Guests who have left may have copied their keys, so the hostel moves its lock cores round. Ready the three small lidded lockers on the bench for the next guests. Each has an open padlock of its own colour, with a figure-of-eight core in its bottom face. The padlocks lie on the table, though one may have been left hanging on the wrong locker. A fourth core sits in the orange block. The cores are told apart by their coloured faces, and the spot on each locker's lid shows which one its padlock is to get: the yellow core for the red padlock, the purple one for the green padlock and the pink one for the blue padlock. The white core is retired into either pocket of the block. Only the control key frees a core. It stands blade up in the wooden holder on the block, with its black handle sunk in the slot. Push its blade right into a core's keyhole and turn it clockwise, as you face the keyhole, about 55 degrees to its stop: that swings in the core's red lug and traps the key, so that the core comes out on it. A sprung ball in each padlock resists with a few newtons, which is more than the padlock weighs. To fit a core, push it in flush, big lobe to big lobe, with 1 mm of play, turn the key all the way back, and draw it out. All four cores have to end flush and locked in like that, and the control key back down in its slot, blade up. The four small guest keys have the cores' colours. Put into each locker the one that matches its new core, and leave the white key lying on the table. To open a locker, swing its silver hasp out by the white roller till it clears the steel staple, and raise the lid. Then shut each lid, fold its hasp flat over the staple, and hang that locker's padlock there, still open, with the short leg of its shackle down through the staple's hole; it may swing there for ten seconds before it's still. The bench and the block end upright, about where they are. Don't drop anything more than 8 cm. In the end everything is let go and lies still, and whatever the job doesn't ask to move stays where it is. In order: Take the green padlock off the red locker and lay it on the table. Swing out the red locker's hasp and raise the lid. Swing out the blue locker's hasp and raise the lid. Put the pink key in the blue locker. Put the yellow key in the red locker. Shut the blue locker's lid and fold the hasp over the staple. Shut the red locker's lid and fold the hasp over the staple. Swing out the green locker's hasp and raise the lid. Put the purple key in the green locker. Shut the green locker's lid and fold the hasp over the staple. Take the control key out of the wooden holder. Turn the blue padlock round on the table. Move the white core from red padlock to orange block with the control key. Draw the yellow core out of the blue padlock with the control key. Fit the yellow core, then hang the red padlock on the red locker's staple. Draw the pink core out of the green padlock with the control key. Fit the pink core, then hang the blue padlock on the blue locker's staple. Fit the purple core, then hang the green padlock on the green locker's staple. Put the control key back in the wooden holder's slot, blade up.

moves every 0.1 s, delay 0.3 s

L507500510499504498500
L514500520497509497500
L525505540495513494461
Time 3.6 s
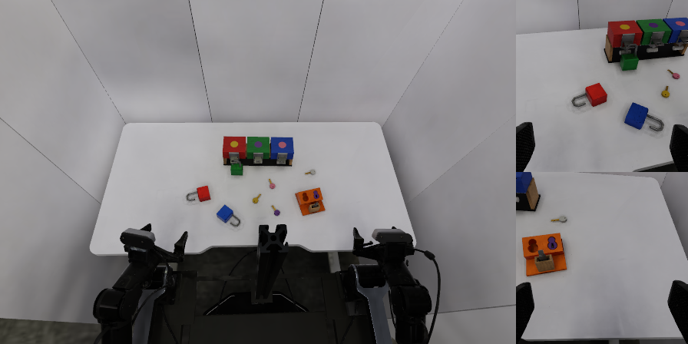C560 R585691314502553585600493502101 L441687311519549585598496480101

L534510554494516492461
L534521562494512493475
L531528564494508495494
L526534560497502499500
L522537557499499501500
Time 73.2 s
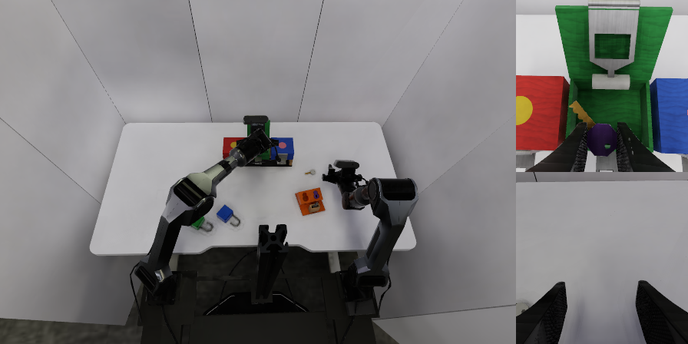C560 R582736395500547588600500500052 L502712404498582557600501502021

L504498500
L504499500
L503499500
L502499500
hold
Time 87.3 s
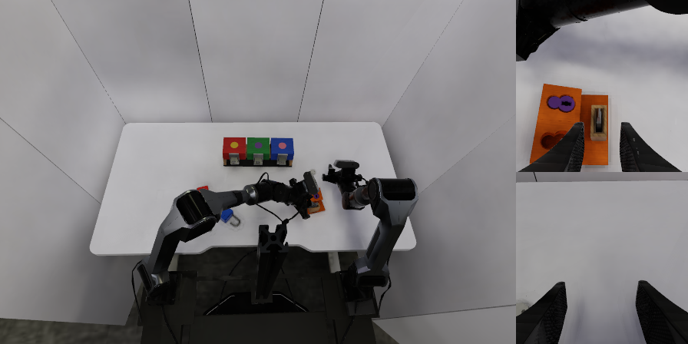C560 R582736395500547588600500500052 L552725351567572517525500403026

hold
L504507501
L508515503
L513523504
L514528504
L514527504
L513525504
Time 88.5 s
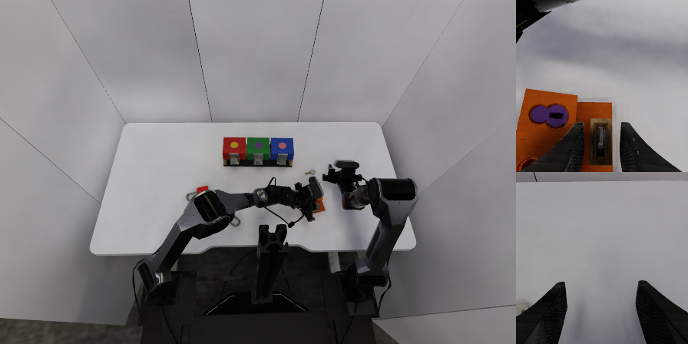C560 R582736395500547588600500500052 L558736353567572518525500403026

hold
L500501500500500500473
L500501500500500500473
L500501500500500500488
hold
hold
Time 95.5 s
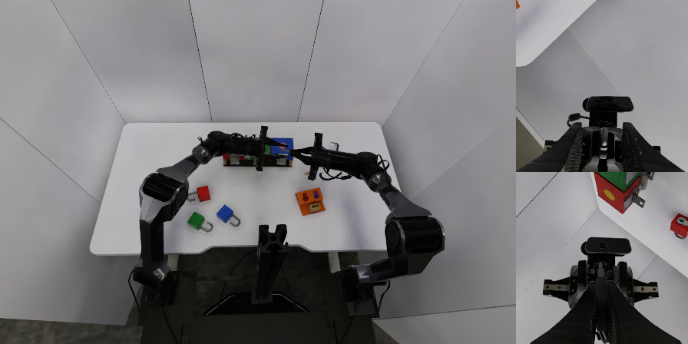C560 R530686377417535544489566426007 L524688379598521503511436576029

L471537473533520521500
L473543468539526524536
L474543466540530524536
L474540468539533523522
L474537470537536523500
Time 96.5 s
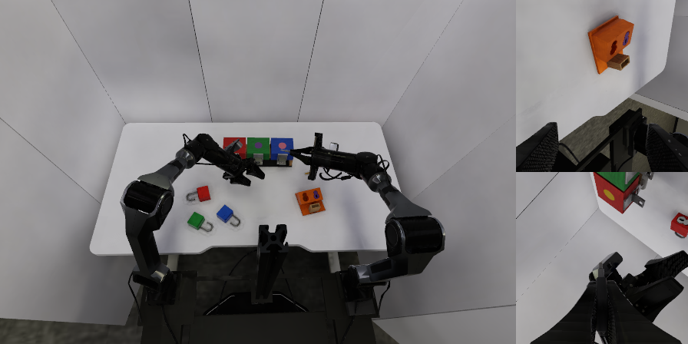C560 R530686377417535544489566425007 L502707362574565485566425496065

L476525481526545521500
L476523484524546521500
L477521486522547521500
L478519489521548521500
L479517491520548521500
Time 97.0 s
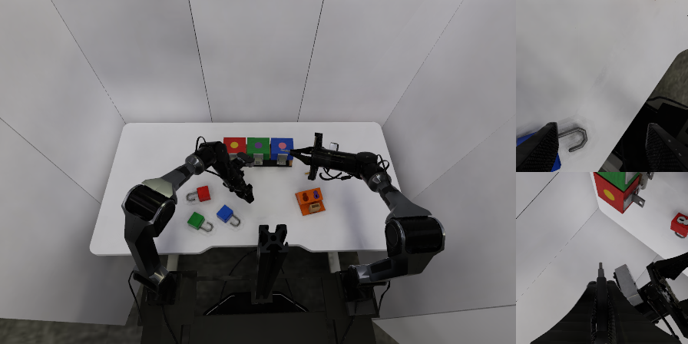C560 R530686377417535544489566425007 L492719351536591480556462427065

L481514494519549520500
L482512496518549520500
L485510499517549520500
L487509500516550520500
L490509503514544518500
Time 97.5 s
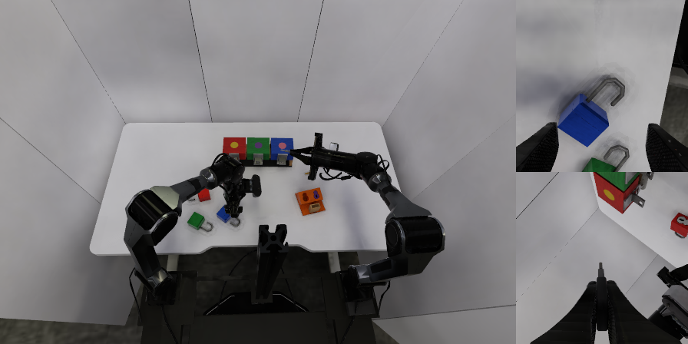C560 R530686377417535544489566425007 L483725344500599490508490401065

L493510504511538515500
L495516507507523508500
L497522509504512503500
L500517507502505500500
L502512505502503500500
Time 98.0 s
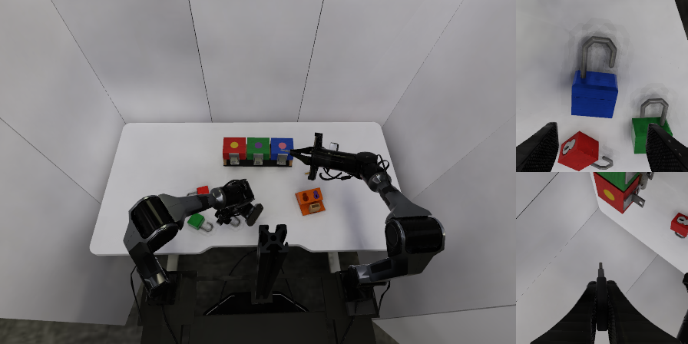C560 R530686377417535544489566425007 L476730342473595516446499416065

L501506504
L501505503
L501505503
L501505503
L501504502
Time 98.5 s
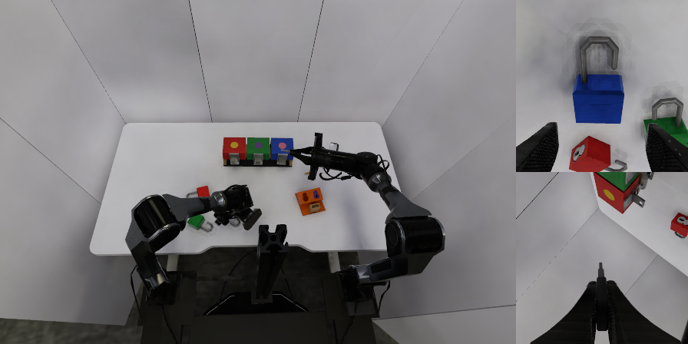C560 R530686377417535544489566425007 L476733344474594521440500420065

L501502501
hold
hold
hold
L498509502
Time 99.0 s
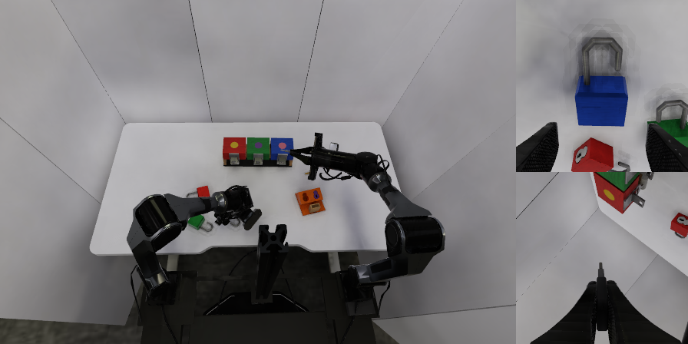C560 R530686377417535544489566425007 L476734344474594522439501421065

L496518504
L495527505
L494531506
L495529506
L496526505
L498516503
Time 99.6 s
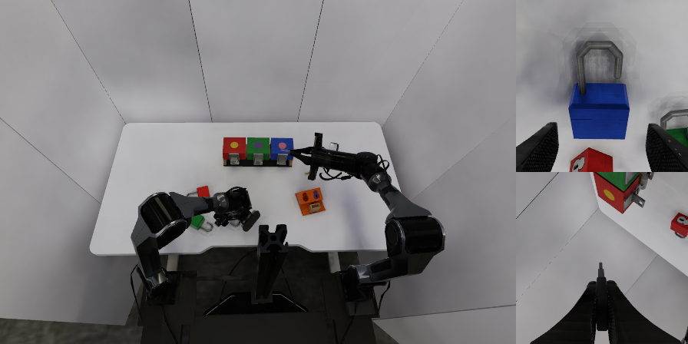C560 R530686377417535544489566425007 L474741345473594521439501421065

L500507502
hold
hold
hold
hold
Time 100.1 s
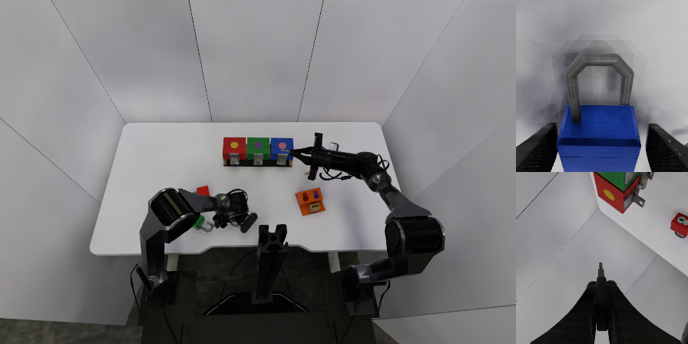C560 R530686377417535544489566425007 L473749347474594522439501421065

L501500500499500500460
L501500500499500500460
L501500500500500500460
L501499500500500500460
L500499500500500500460
L500500500500500500460
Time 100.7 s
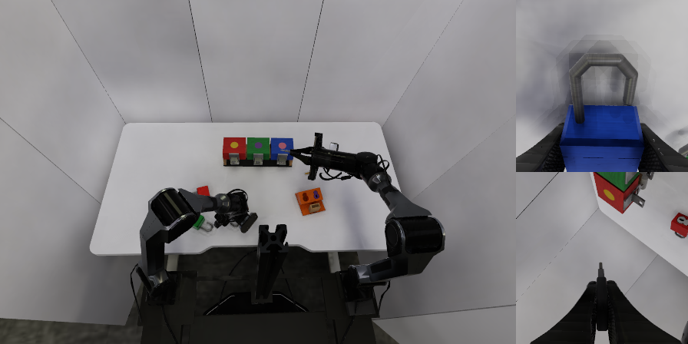C560 R530686377417535544489566425007 L473749347474594522439501421048

L501489500
L501478499
L501473500499493497490
L503471501498485494490
L505478500495471490490
L505485499493460487490
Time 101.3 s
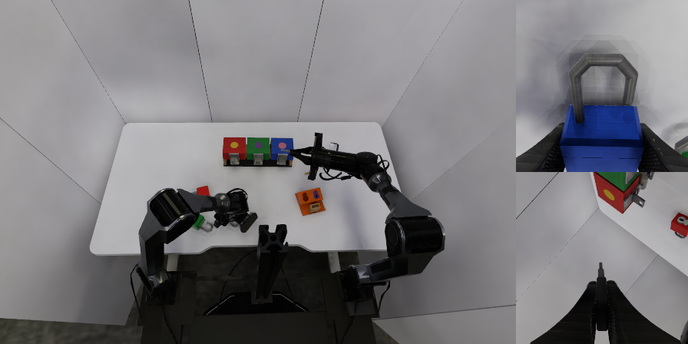C560 R530686377417535544489566425007 L472748346473594521439500421048

L507489498490454485490
L508490497489451485490
L510490497487451485490
L512489497485451485490
L514487499484451485490
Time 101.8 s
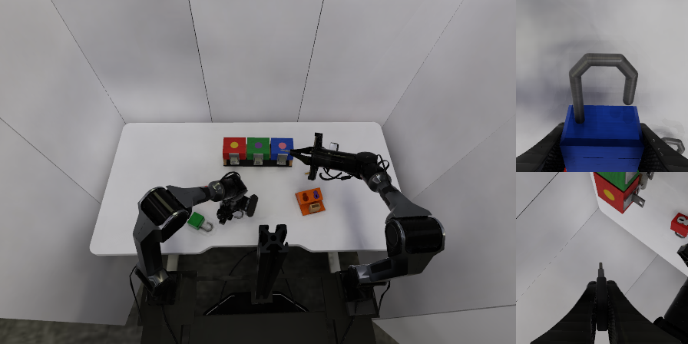C560 R530686377417535544489566425007 L475741347482598503480499402048

L517485500482452484490
L519482503481453484490
L521479504480453483490
R499501497505497495494 L523475507479453483490
R498501494510494491494 L525473510478454482490
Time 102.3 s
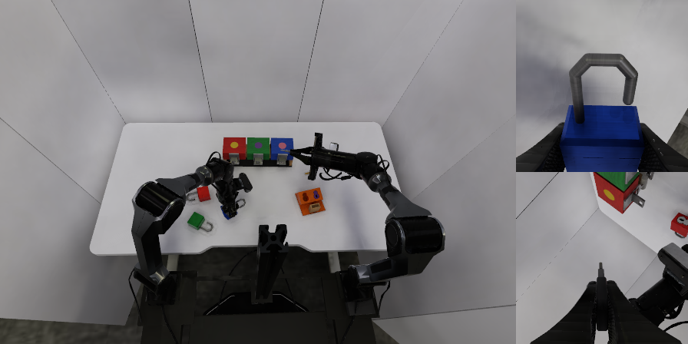C560 R530686377417535544489566425007 L478739347506598481539480410048

R496501489520488483494 L528469513477455482490
R495500485528483476494 L530466516477456481490
R493500483533481469494 L532463519475456481490
R493500483535480465494 L533461521474457480490
R493497484537480463494 L534459523472458480490
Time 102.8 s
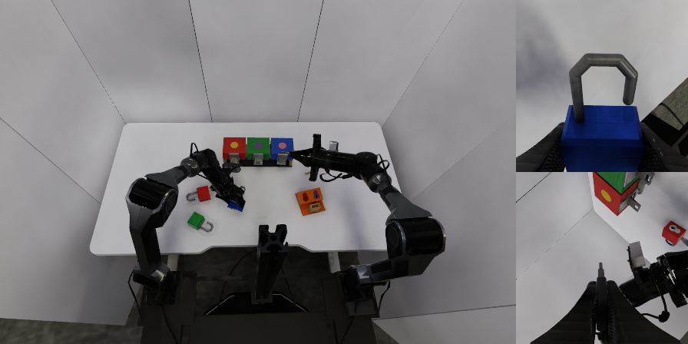C560 R529686375418539542501574433007 L486731351547584471577445467048

R494494485538481462494 L534458524471459480490
R496493486538480464494 L534458524468461480490
R497492487538479465494 L534458526467462480490
R497495491534481470494 L530459526467465480490
R495497495529483476494 L526461526467468481490
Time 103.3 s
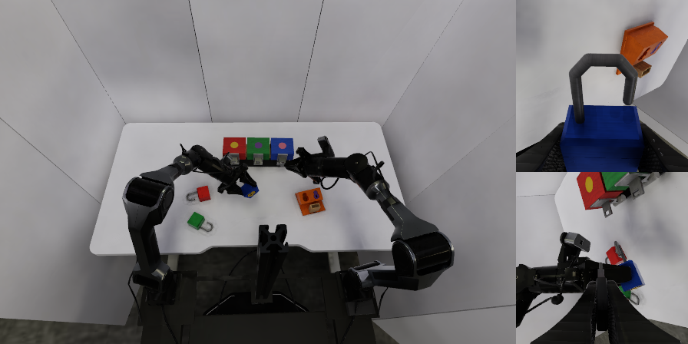C560 R526688366426555538548583473007 L497720360576563483565429528048

R491503505519489485494 L521468519474476483490
R488509511511495492494 L517473514480483486490
R491507512506499497494 L511481507489491491490
R496505510504500498494 L507486502495496494490
R499502507503500499494 L506488499498499496490
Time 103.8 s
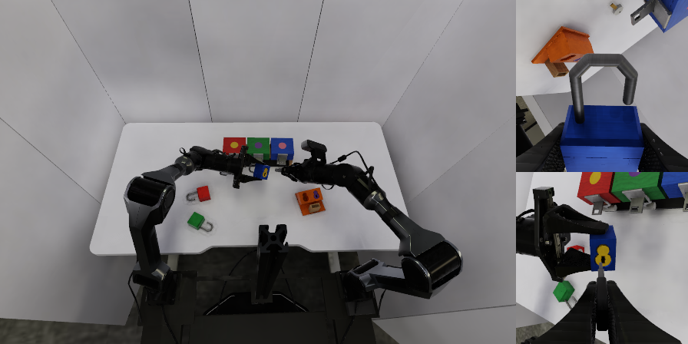C560 R523688360437565543577561521007 L507708371592540503522443579048

R499500505 L505489498500500497490
R499500505 L505488498500500497490
R500501505 L505488498500500497490
R500500504 L504489498
R500500502 L503490499
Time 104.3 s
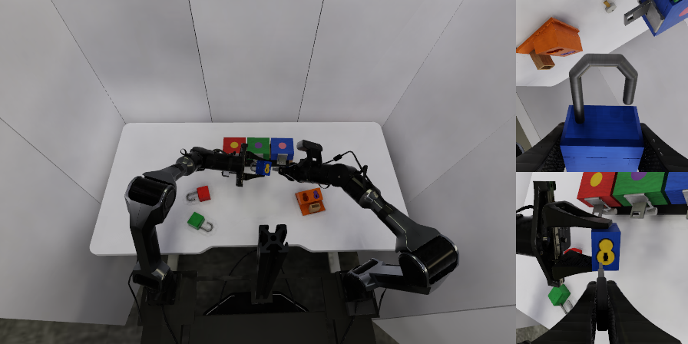C560 R521690362438564544577558524007 L508706374593535507513449585048

L501492499
L501494499
L500496499
L500498499
hold
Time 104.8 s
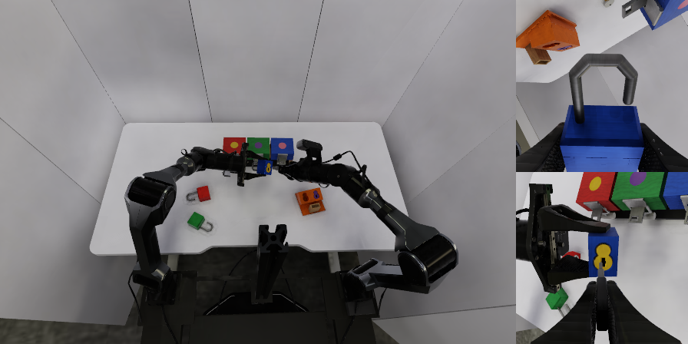C560 R521690363438564546578558525007 L509705373594534508511450586048

hold
hold
hold
hold
R504496497 L493509495499502506490
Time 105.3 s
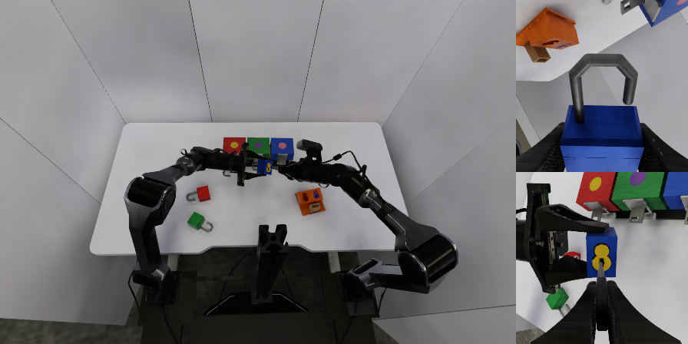C560 R521690363438564546578558525007 L509704373594533507511449586048

R509492495 L486518490498503513490
R512489492 L472536480497505526490
R514486490 L460553473497506536490
R511489492 L450566467496507544490
R507493494 L444572465496507547490
R504495496 L443571462497511546490
R504496497 L443568461497515545490
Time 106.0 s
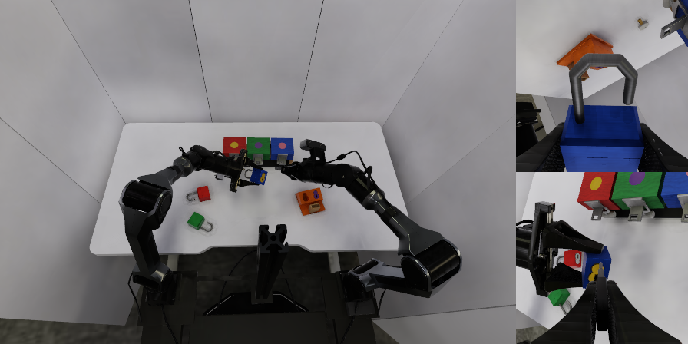C560 R523688362438564545577558525007 L502712365583556499530458585048

R503496497 L450559468497517537490
R503496497 L458551476496516530490
R503497498 L472543487497510519490
R502498499 L483536493499505511490
L490531497500502506490
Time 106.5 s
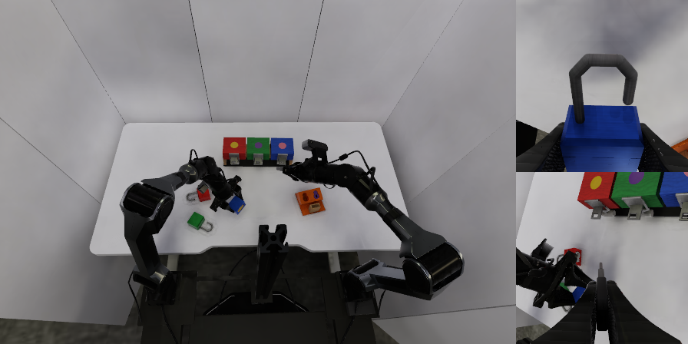C560 R524687361438564545578558525007 L483735350538591481562490578048

L493529500501501503490
L494522501501501503490
L494516500
L495511500
L495510500
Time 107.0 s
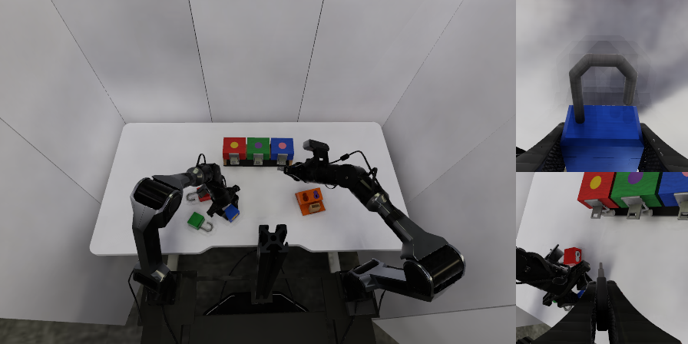C560 R525686360438564545578558525007 L478745347527593477567500575048

L495510500
L495510500
L495508500501501501517
L496505499501501501517
L497502500501501501513
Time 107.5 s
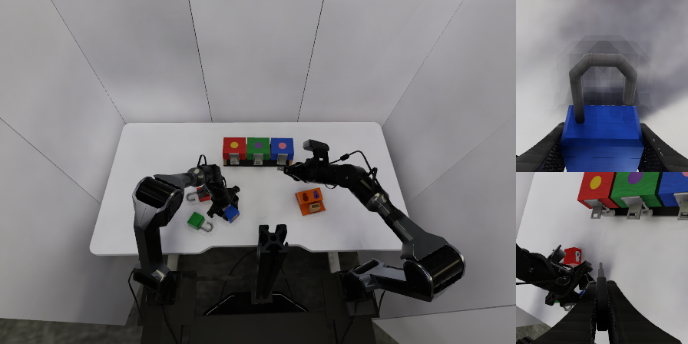C560 R525686360438564545578558525007 L478748347526594477567500575048

L497502500
L498501500
hold
hold
L498491501
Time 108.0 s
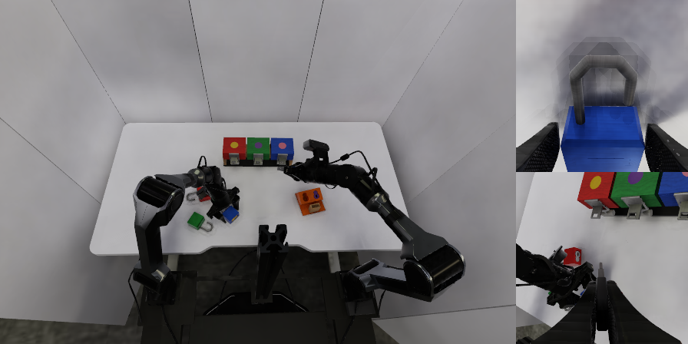C560 R525686360438564545578558525007 L477749347526594477567500574063

L497481503
L493471506499496500500
L490465509499491500500
L480470517499477500500
L471476524499465501500
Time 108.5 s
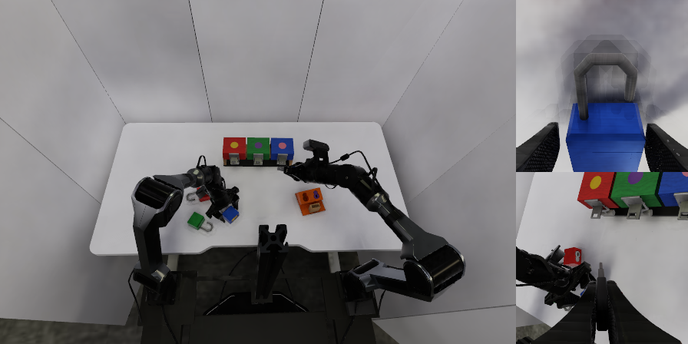C560 R525686360438564545578558525007 L476746347525594478568499573063

L462481528499456501500
L457483527500451500500
L451481529501450498500
L448478532501449497500
L457484529501457497500
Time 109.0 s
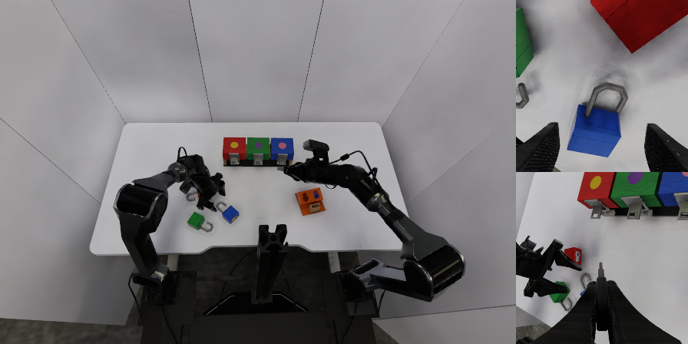C560 R525686360438564545578558525007 L465736355529595488536501593063

L467492523500466496500
L486504516501480497500
L500512510501490497500
L505512505500495498500
L504508502499497498500
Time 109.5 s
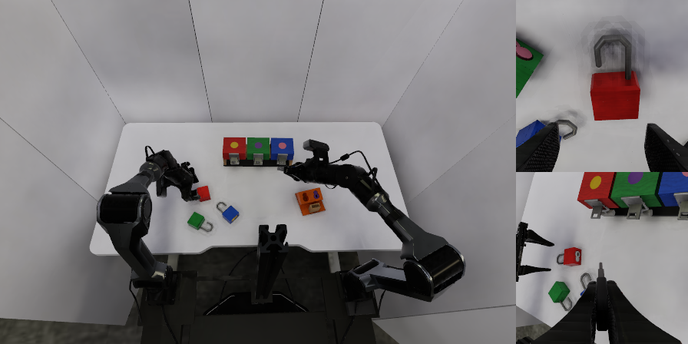C560 R525686360438564545578558525007 L446732365531595507478500598063

L504503501
L504501501
L504501501
L504501501
L503500501
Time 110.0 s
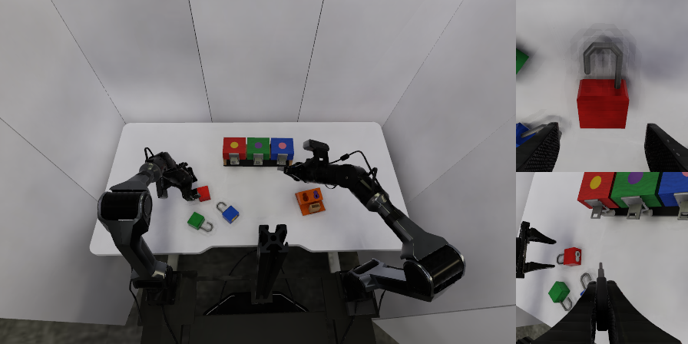C560 R525686360438564545578558525007 L445734366531594510472499596063

L502500501
hold
hold
hold
hold
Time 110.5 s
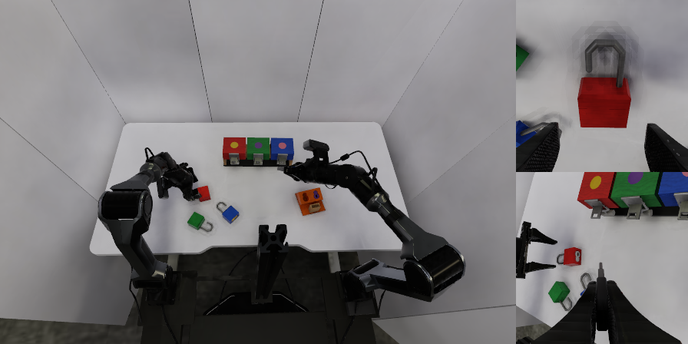C560 R525686360438564545578558525007 L446735366532594510472500596063

R499501500504497495494 L503508502
R499502499508493490494 L505517502
R499503500516486480494 L508526503
R498502501523480473494 L508531502
R498500503529475468494 L508531501
R498498505531473466494 L506528500
R497496505532472465494 L504518500
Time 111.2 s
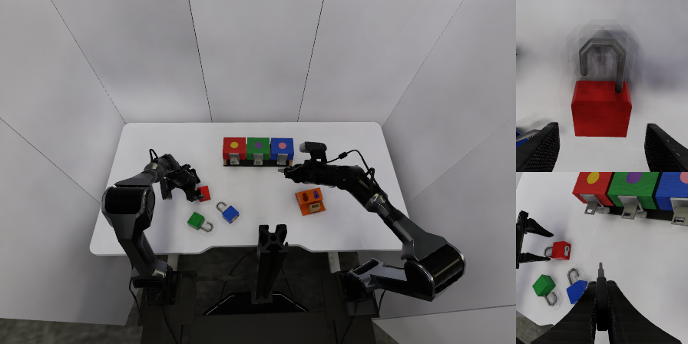C560 R525688360442568545581544537007 L448740368533594510471500596063

R496494504532472465494 L501509499
R496493504532472465494 L500503498
R496491503531472465494 L500501497
R497490503531472466494 L500501497
R497491502531471466494 L500501497
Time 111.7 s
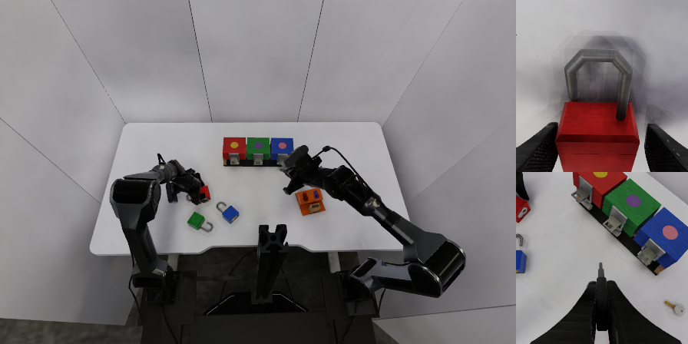C560 R525688360455572553569490572007 L450748369533594511471499596063

R497494501531470466494 L499501497499501500460
R496498500531470465494 L499500498500501500460
R493501502530469466494 L499488499500500500460
R491503504530467468494 L498476499500500500460
R485508502529464470494 L512462503503508496460
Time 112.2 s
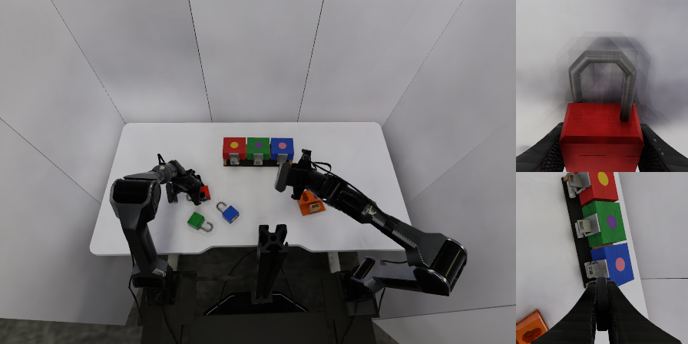C560 R525685361464564568513431572007 L450749368533594510471500596048

R479511499527461472494 L525451507507516493460
R478512498525463477494 L544438513518525488490
R477513498523464481494 L557429514527530484490
R477512498522468485494 L565424514532533480490
R477511498521470488494 L568421514532533477490
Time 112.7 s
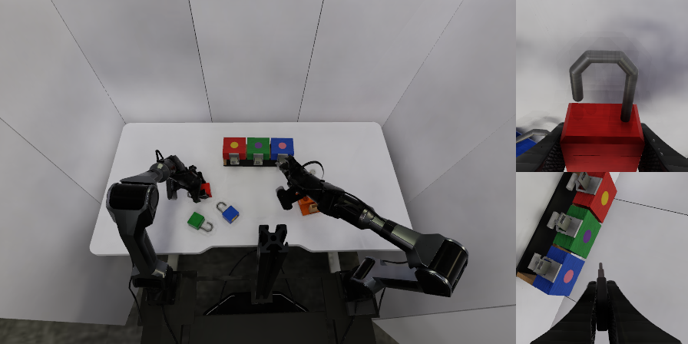C560 R522686362456553573458416535007 L453742368536593509478500597048

R477507500521473492494 L567422515530534476490
R478505503521476495494 L566424514527534475490
R477508508513485498494 L553436510522529478490
R476512510506492500494 L540450506517523482490
R483510508501497501494 L523468502510513489490
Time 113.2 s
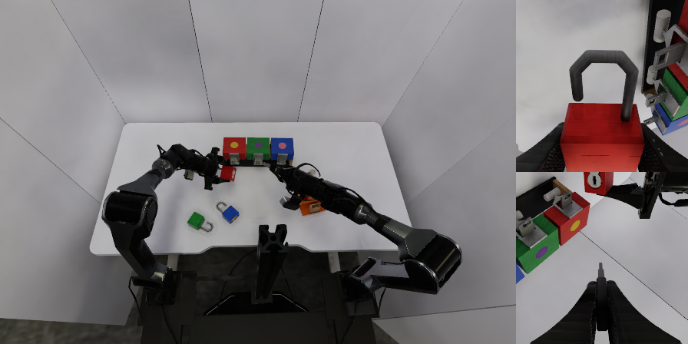C560 R513687363433539563436426478007 L479714374567572518519460590048

R489504505 L512479501506507494490
R492501501 L506485501503503496490
R493501499 L505486501502502497490
R494502499 L504486501502502497490
R495502499 L504485501502501497490
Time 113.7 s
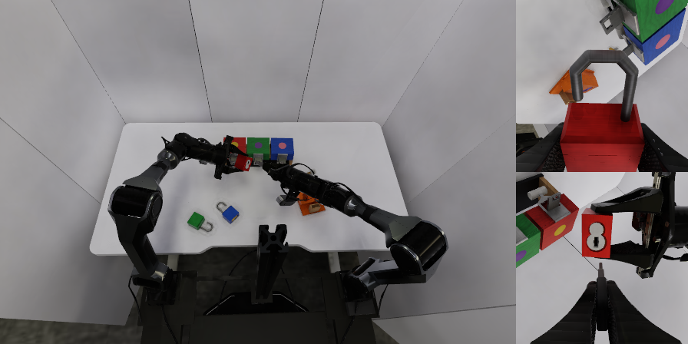C560 R508690366428535560437430466007 L491702377580558512530443576048

R496501499 L503488501502501497490
R497500500 L502492500
L501494500
L500496500
L500497500
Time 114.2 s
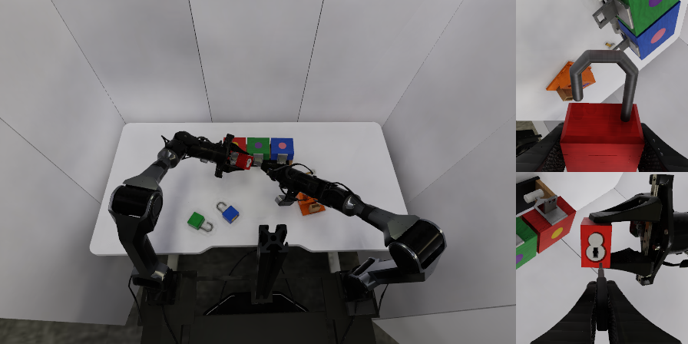C560 R507690366427535559439429466007 L492700377582556512530441575048

hold
hold
hold
hold
R501501501499501500494
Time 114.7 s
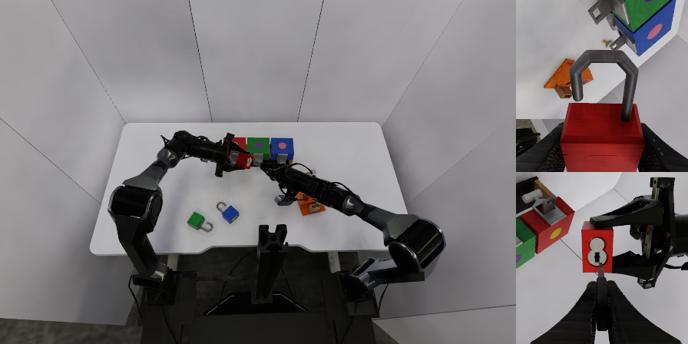C560 R506690366427535559439429466007 L492699377582556512530440575048

R501502502498501501494
R501503502498501501494
R501504502497502502494
R498503503
R496503503499500501494
R496502502
R497501501
hold
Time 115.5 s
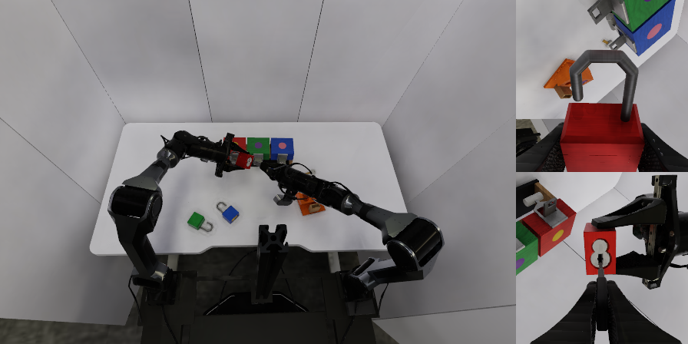C560 R506691367427535559440426469007 L492699377582556512530440574048

hold
hold
hold
hold
hold
R497501502
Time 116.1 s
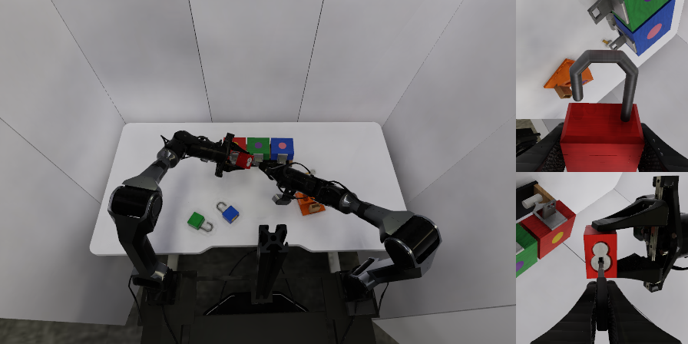C560 R505692367427535558440426469007 L492699377582556512530440574048

R494503505501500499494
R492504506
R492504507
R492504507
R491504507
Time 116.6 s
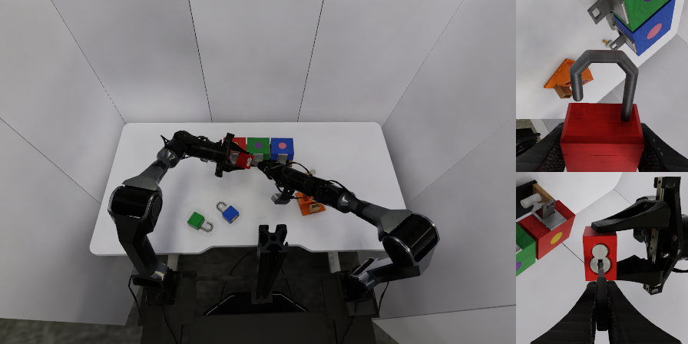C560 R504692368427535558440427468007 L492699377582556512530440574048

R491504507
R492504507
R495503504
R497501502
R498501500 L501500498
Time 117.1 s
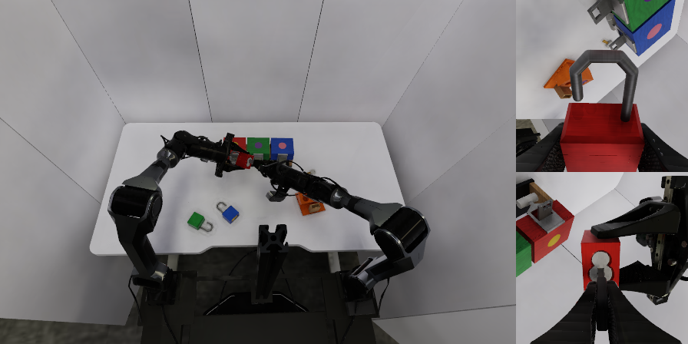C560 R500694371427535559439427468007 L492699377582556512530440574048

L501500498
L501500498
L501500498
L501500498
L501500498
L501500498
L501500498
L502500498
L502500498
L501500498
R500501500495501504494 L501500498
R500501499491503508494 L501500498
R500500499481508516494 L501500498
R500500499473511522494
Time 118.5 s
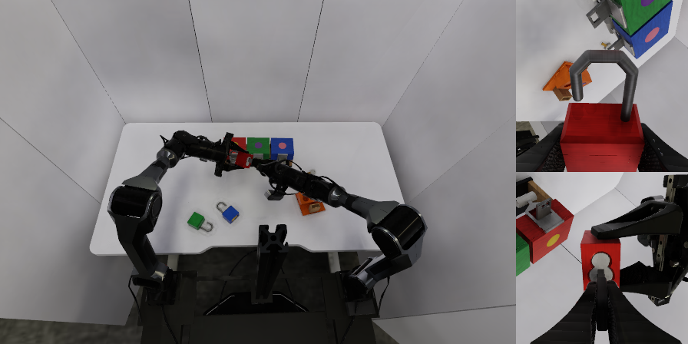C560 R499694372427535559439427468007 L491699378582556513529440574048

R501500499465515529494
R501499499461517532494 L501500498
R501499499462516531494 L501500499
R501499498464515529494 L501500499
R502498498472512523494
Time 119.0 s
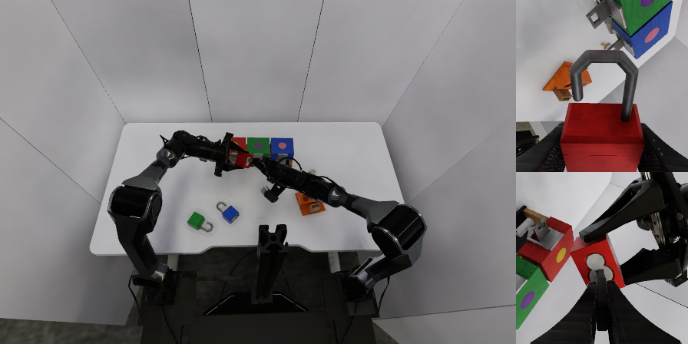C560 R499694372427535558454411496007 L491699378582556513529440574048

R502498498479509517494
R501498498489505509494
R502498499494503505494
R502498499501500499494
R503498499505498496494
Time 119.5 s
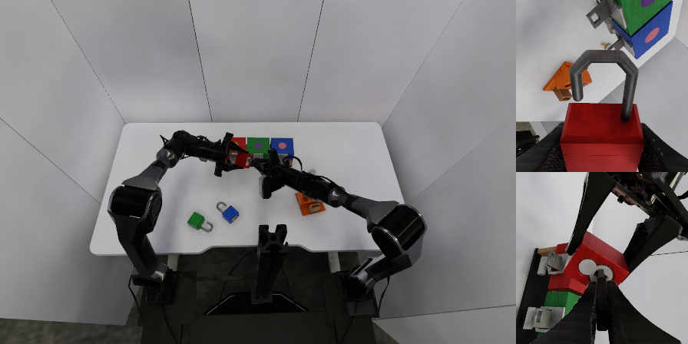C560 R499694372427536558491411544007 L491699378582556513529440574048

R504498499508497494494
R504498499510496493494
R507495494508498494494
R511493489505499496494
R513490486502501498494
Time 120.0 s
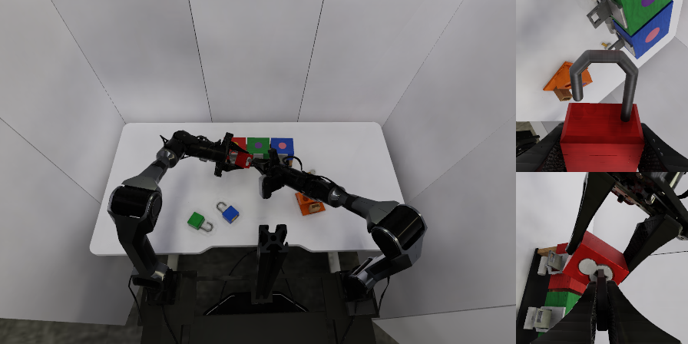C560 R499694372427536558490410543007 L491699378582556513529440574048

R514488487501502499494 L498500503
R514486487501503499494 L496501507501497501490
R515484487501504499494 L493502510501496502490
R515483486501505499494 L492503510501496502490
R515481485501505499494 L491504511501495502490
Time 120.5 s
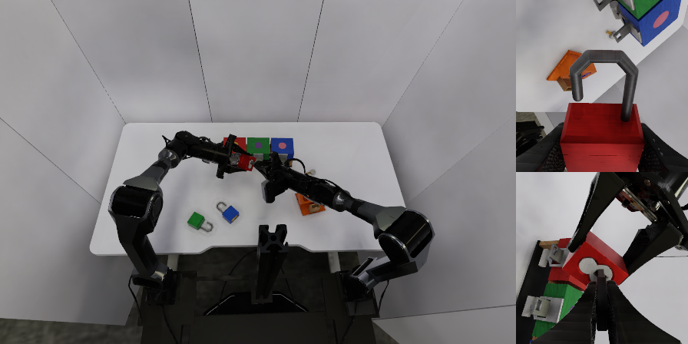C560 R502693368428537559483409537007 L494698374583554508531441574048

R512484489502503500494 L491505512502495502490
R508488493 L494504508501496502490
R507492497 L499503501
R507495499 L502502495
R507495499 L501502495
